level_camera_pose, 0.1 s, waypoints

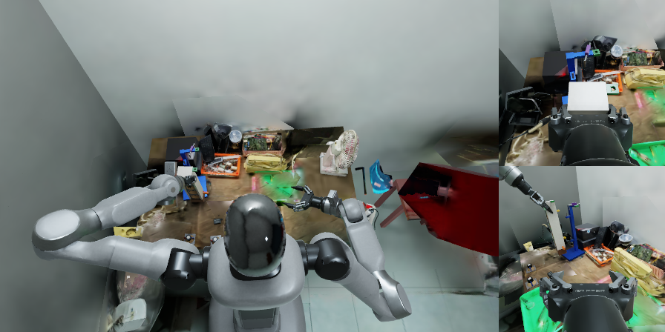R 145 1258 560, -83 37 42, 49 11 87, 92. L -305 1187 620, 4 81 58, 100 -2 -4, 65. Camera 1502, -2 87 49, 100 2 0
R536815390417537542549511587092 L424797405504581558600498496065

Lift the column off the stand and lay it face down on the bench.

R527815393413534536541511590092 L428796403515579559598496481024
